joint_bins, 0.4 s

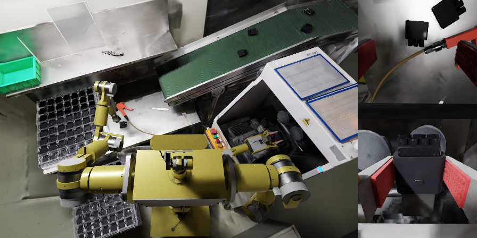R joints -114 89 -130 107 -99 -109 -85, 303 -597 256, 32 -94 -8, -95 -32 -2, 49. L joints -125 -93 100 -83 -4 117 -115, 518 432 150, 1 -1 -100, 97 23 1, 82. Camera -146 -1 1341, 47 0 -88, -1 -100 -1

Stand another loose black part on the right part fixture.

128 126 127 119 133 125 138 20 128 128 128 128 128 128 128 254
